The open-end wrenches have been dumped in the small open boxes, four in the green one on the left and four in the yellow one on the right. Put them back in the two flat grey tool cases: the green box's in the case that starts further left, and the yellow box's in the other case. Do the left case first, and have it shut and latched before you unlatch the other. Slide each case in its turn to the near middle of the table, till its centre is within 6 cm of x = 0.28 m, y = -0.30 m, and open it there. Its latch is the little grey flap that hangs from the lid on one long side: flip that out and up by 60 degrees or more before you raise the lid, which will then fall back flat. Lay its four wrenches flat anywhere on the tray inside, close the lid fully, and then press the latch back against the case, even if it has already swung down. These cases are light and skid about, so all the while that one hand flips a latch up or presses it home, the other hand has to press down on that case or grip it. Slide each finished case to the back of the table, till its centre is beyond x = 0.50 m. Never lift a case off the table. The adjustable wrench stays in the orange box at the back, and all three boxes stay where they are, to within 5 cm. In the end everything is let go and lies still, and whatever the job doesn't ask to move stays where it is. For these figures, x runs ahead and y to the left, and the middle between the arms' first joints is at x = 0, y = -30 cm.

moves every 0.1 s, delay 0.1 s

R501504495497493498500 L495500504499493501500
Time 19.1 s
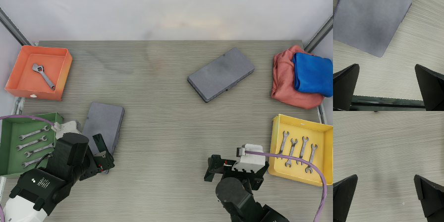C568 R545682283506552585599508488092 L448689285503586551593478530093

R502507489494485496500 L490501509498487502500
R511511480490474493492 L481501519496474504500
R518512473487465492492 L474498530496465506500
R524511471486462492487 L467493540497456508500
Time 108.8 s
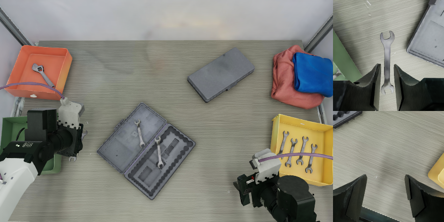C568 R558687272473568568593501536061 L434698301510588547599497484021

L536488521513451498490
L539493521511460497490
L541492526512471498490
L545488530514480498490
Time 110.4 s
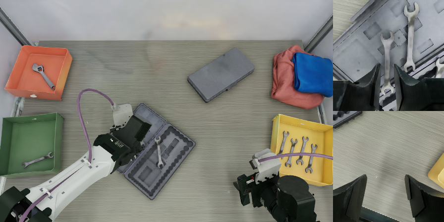C568 R558687272473568568593501536061 L470708305489585552597499522021

L498486508505498498490
L498489505503498498490
L499493503
L499498501
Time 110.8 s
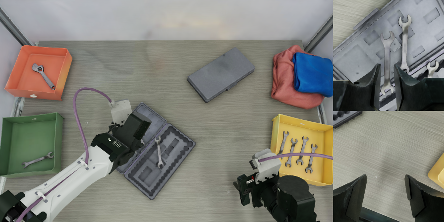C568 R558687272473568568593501536061 L471704308490582556597496524021

L499502499
L499503498
L499503498
L499503498
L500503498
L500503497
L500503497
L500503497
L500503498
L502504495
L505504492498500501490
L512506486
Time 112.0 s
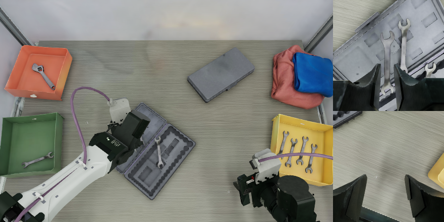C568 R558687272473568568593501536061 L470703308490582557597495525021

L517507480497499502490
L525509474497499503490
L527510472496499504490
L527511474496499505490
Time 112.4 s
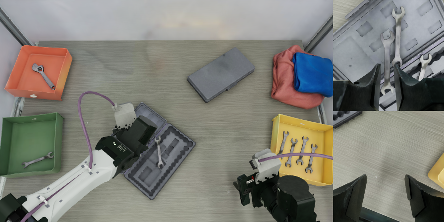C568 R558687272473568568593501536061 L477704302490583555597495525021

L524511475496498505490
L523512474496498506490
L522511473496498506490
L523511475497498506490
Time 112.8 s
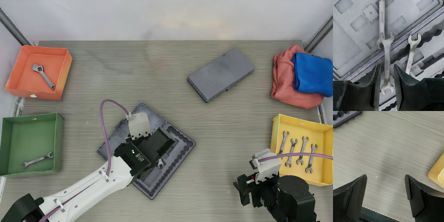C568 R558687272473568568593501536061 L486706295489584553597497525021

L523511475497499505490
L515515482498499505490
L508518488499499505490
L500518494499499505490
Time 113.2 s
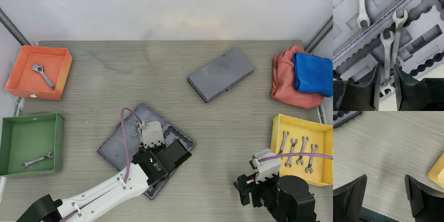C568 R558687272473568568593501536061 L493708289489585551597498524021

L496517496499499505490
L496513497500500505490
L497510497500500504490
L497510497500500504490
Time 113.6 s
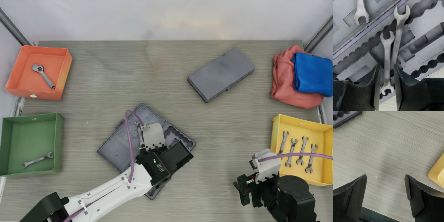C568 R558687272473568568593501536061 L493710289488585551597499526021

L497510497500501504490
L497510497500501504490
L497510497500501504490
L497509496500501504490
L497509495499501504490
L497508495498501503490
L497508495497500502490
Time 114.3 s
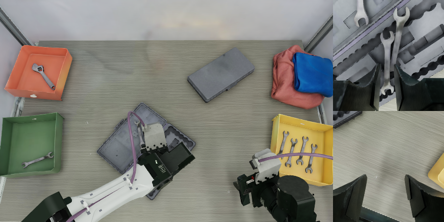C568 R558687272473568568593501536061 L493710290486583553597500525021

L497508495497500501490
L497508495497500501490
L497507495497500501490
L497507495497500501490
L497507495497500501490
L497507495497500501490
L497507495497500501490
L497507495497500501490
L497507495497500501490
L497507495497500501514
L497507495497500501511
